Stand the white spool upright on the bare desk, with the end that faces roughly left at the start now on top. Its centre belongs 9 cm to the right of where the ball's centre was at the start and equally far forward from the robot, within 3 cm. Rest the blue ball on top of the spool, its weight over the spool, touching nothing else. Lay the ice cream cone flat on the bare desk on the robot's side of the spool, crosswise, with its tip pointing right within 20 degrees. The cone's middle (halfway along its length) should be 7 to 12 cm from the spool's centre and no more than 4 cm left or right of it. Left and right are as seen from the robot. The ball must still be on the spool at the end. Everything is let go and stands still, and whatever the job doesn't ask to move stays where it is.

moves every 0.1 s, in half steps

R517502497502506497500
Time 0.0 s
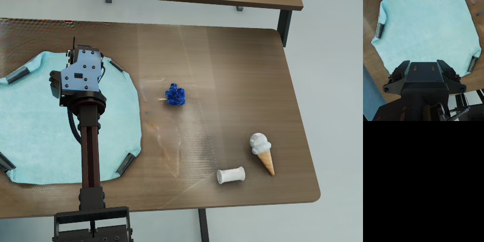C561 R481652339483597516408479532048

R532508496506512492500
R554512490508522486500
R571518487510528483500
R551514490508520489500
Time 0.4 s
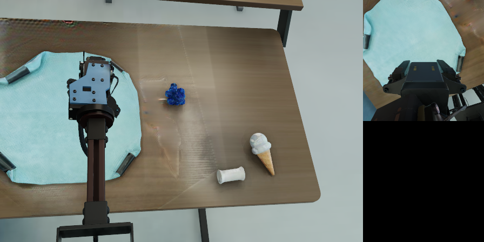C561 R490653337494598521411485544048

R553514489508520489500
R567518486509524484500
R558516488506522485500
R561514487508522486500
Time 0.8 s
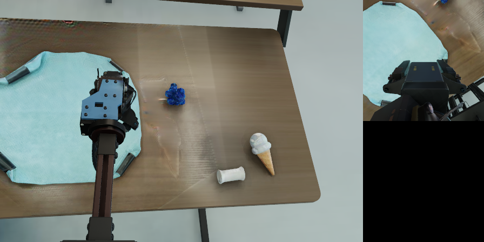C561 R500656335506597525417491555048

R568518485510524483500
R559516486508522486500
R559516486507522487500
R568518485509524484500
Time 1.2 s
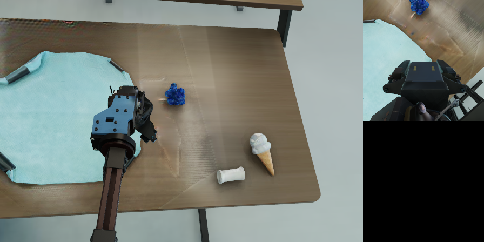C561 R510658332517594528424495565048

R558516485508520486500
R559518483508522486500
R566518483510526483500
R558518485505520486500
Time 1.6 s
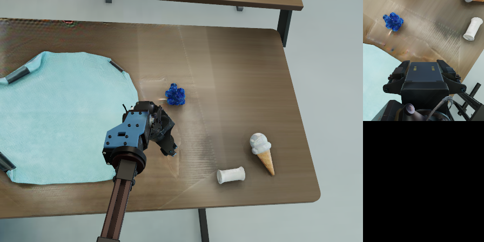C561 R523661329534590528437499578048

R558520485504520488500
R566522483507524483500
R556524484505520486500
R557526482504520488500
